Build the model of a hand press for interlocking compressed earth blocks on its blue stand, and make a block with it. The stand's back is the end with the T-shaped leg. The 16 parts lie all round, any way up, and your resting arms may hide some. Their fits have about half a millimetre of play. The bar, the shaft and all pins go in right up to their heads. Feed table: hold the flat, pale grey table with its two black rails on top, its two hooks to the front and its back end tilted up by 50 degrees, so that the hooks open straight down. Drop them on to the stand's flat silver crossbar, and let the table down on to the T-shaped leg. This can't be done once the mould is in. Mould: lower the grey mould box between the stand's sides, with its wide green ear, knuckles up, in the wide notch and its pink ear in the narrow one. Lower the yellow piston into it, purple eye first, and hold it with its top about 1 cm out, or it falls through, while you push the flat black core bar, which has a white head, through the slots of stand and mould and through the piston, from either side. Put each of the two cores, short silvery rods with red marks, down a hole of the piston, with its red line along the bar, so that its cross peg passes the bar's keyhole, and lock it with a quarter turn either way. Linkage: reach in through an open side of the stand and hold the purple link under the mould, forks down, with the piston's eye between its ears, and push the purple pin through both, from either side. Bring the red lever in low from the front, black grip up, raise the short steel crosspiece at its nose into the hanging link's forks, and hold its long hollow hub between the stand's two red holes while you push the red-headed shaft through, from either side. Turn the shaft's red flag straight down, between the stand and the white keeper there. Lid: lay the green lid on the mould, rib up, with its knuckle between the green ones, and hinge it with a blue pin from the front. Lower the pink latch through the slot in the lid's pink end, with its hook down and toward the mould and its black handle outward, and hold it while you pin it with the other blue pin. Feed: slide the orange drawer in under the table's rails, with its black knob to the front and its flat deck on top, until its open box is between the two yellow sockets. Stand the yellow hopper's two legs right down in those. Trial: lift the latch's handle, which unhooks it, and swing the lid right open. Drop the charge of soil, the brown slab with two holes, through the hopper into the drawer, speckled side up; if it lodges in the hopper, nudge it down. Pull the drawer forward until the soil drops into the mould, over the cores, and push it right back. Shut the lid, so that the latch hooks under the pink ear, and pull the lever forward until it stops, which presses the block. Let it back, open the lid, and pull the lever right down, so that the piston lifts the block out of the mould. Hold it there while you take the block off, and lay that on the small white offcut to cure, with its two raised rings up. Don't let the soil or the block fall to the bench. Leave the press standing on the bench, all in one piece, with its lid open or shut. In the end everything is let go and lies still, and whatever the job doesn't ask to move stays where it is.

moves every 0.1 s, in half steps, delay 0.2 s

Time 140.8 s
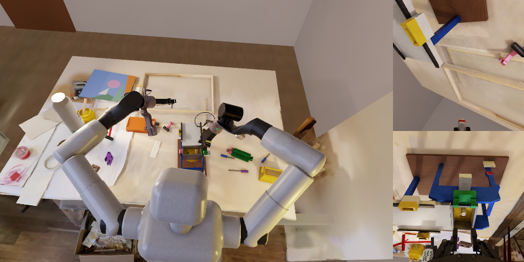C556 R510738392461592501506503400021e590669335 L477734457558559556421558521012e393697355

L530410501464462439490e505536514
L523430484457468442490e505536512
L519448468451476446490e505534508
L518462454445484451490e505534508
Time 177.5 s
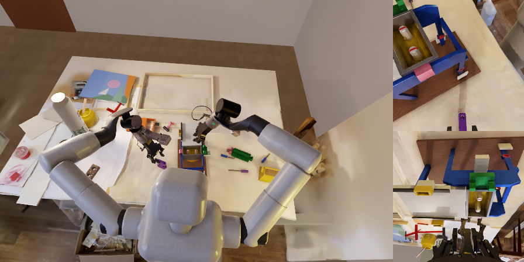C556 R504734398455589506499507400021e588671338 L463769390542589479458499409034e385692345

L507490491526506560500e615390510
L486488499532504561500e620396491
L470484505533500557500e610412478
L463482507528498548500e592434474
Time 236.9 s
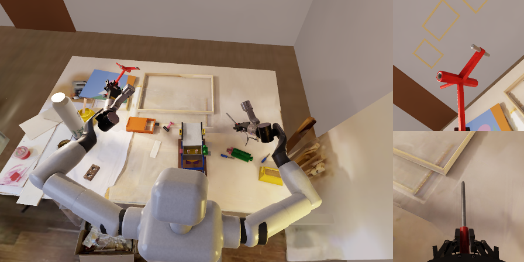C556 R563770445468567567590500543014e612730327 L406718472495501600566575502011e375703336

L632424448538538523490e498506498
L625436438536536521490e498504498
L612448434532534519490e498504498
L602462434528532516490e498504498
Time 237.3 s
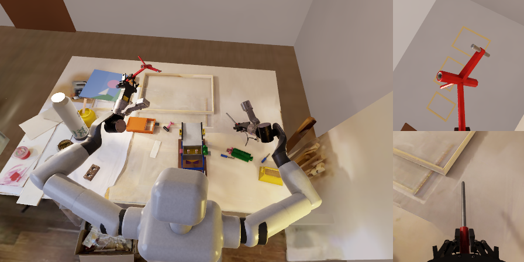C556 R563770445468567567590500543014e612730327 L432699464523473593553584511011e375705335

L585470438523526512490e500504500
L568478448519522510490e500504500
L551486459513516507490e500502500
L526494476506508503490e500502500
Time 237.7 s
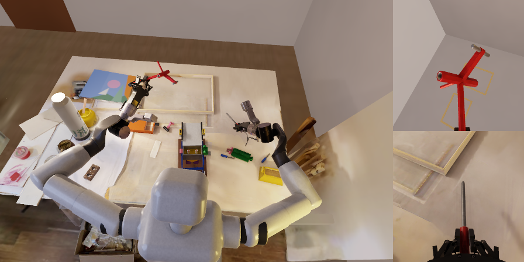C556 R563770445468567567590500543014e612730327 L452691451546460579546587518011e375705335

L511500489e500502500
hold
hold
hold
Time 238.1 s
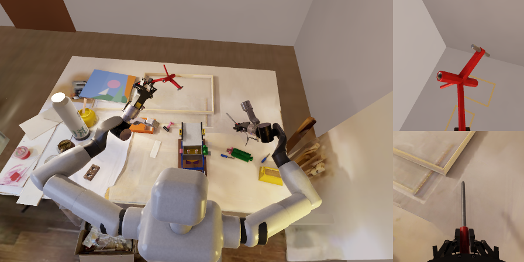C556 R563770445468567567590500543014e612730327 L457690447551457575545587519011e375705335

hold
L504500498502500502490e500500502
L511498493504502504490e502500502
L523496486507504507490e502498504
L538494478511508511490e505496506
L551492469513510515490e505494508
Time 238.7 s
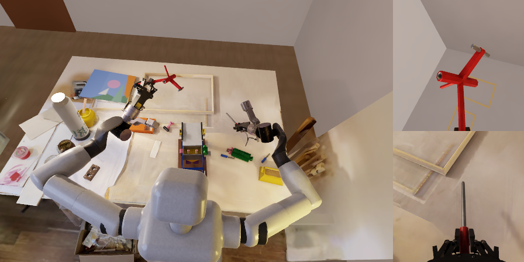C556 R563770445468567567590500543014e612730327 L458690446552457574543588521011e375705335

L559494463516510519490e507492507
L566494454520512522490e507492509
L574496447524514524490e509490511
L579498439526516526490e509490513
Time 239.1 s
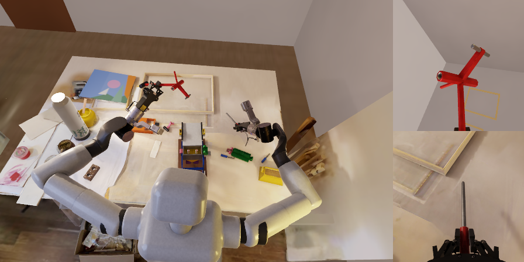C556 R563770445468567567590500543014e612730327 L468688439562456565534590528011e376704336

L586504430531518529490e509488513
L585508422533518529490e511488513
L587514416535520531490e511486513
L586520408537522531490e511486513
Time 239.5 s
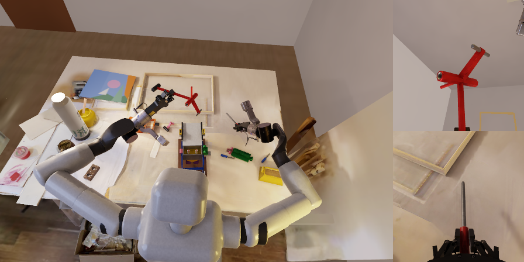C556 R563770445468567567590500543014e612730327 L484688426577458548521588543011e377703338

L581526402539524533490e513484515
L577536399541524532490e513484513
L571542395543526532490e513482515
L565550394545528530490e515482515
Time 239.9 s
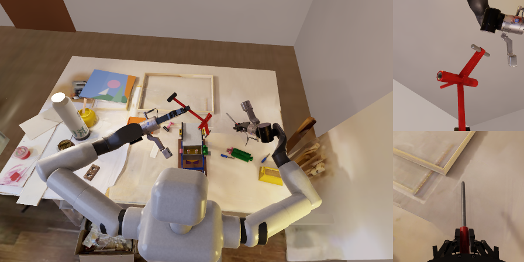C556 R563770445468567567590500543014e612730327 L500693407592468524509576565011e380700341

L557556394545528530490e515482513
L547566395547528530490e515482513
L537570398547528530490e515482511
L527574405547528528490e515482511
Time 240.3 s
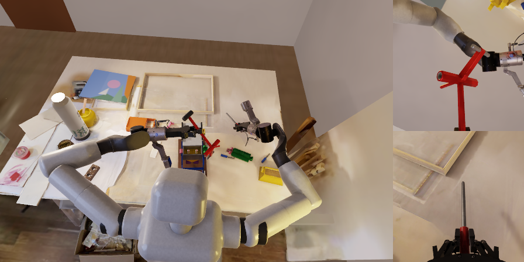C556 R563770445468567567590500543014e612730327 L513704385599487497509552585011e382697344

L518576410547530526490e515480511
L508578417547530526490e517480510
L501578426545530526490e515482509
L496576434542530524490e517482510
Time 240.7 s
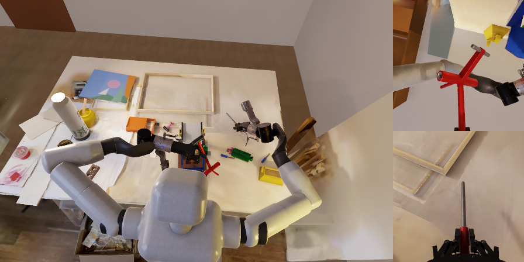C556 R563770445468567567590500543014e612730327 L517720367596513477520523595011e385693345

L489576443542530522490e517482509
L484572451540528520490e515482507
L482568459538526519490e515484507
L479562466536526517490e515484507
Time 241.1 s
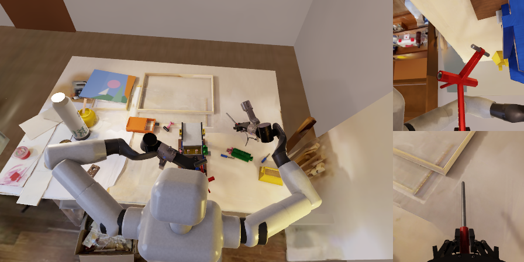C556 R563770445468567567590500543014e612730327 L515736354586538466538498592011e388690347

L478556474532526515490e513486507
L478550480529524513490e512488505
L481544486527520512490e511488505
L481538488523518510490e510488503
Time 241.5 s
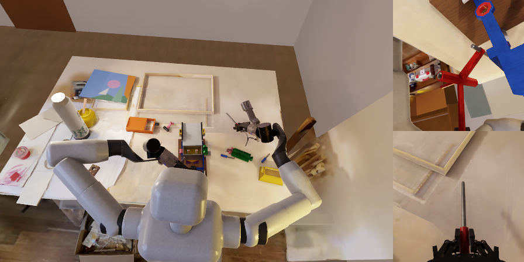C556 R563770445468567567590500543014e612730327 L511749349573557464555481581011e390687348

L483532491519514508490e508490503
L487524493515512507490e508492503
L491516495511508505490e506494503
L496510496506506503490e504496502
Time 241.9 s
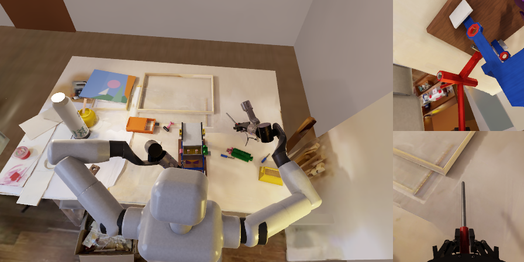C556 R563770445468567567590500543014e612730327 L507756347565568466565473571011e392685348

L498506496e504498502
hold
hold
hold
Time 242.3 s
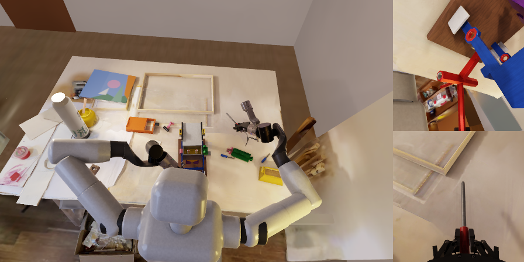C556 R563770445468567567590500543014e612730327 L506758347563570467568471567011e392685349

hold
R496498500502498500490e500502498
R486492505510496501490e499512494
R471486509519492506490e499526488
R456480504527488510490e498538480
R450472501535484509490e497548472
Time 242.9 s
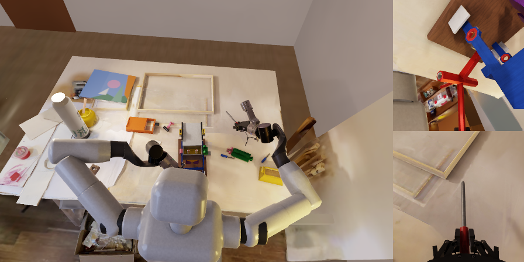C556 R562768447466563570589498545014e612732326 L506758347562570466568471567011e392685349

R449464491541480508490e497554462
R452456478545480508490e498556454
R458450462547480506490e497554446
R463446447548478502490e497552440
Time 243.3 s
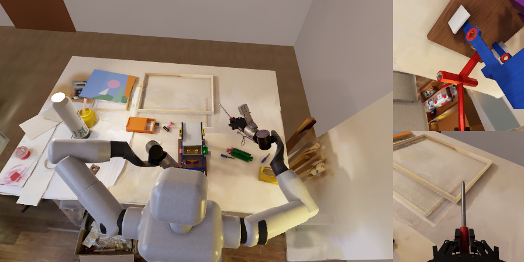C556 R553759447455540580584488553014e612740321 L506758347563570466568471567011e392685349

R472450436548478496490e496546436
R477458428545480492490e496538434
R481466423541482490490e496530434
R483478423535484487490e497524440
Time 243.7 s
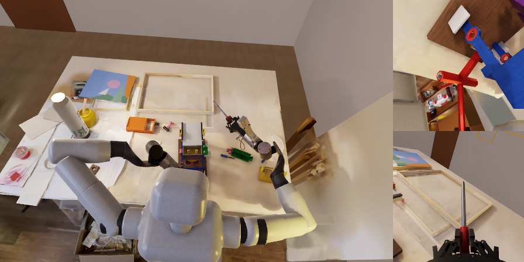C556 R547747437442511581574465557014e612749309 L506758347563570466568471567011e392685349

R486488431527486486490e497516448
R489494447519488488490e496510460
R495498468512494495490e498506476
R499502486e499504488
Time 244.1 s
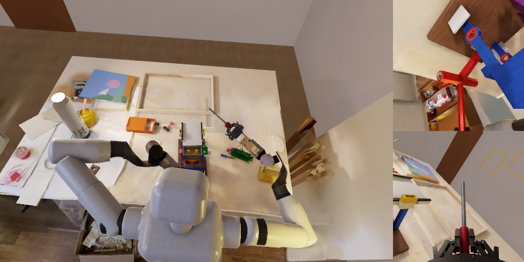C556 R543741423434498575563444554014e611753299 L506758347563570466568471567011e392685349

R500502496
hold
hold
hold
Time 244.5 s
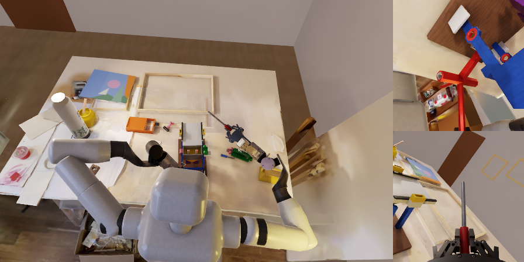C556 R543741421432496574561442553014e611754296 L506758347563570466568471567011e392685349

R506506497502500498490e502498496
R526522494507504489490e508488481
R551544487512510477490e517476464
R564564474515510468490e524462450
R560576454519504462490e527448445
R546586434518494458490e527434447
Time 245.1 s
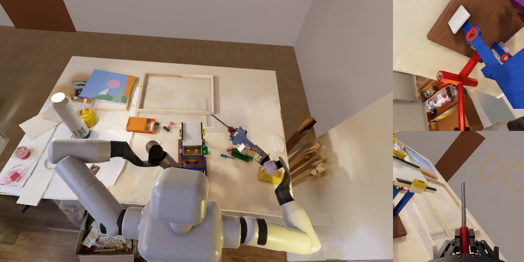C556 R548744419434497575558434548014e612752293 L506758347563570466568471567011e392685349

R526590413514480457490e528426457
R507592397508468459490e526422472
R490588386503462466490e523424484
R481582383498458474490e518430496
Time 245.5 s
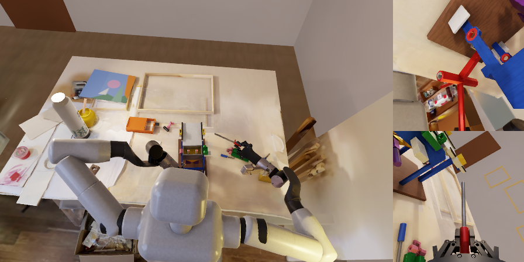C556 R556758407431504572534413537014e618740283 L506758347563570466568471567011e392685349

R478570390492460481490e513442507
R484552411491468487490e509456509
R491532443493480495490e505474508
R498516476496492498490e502490504
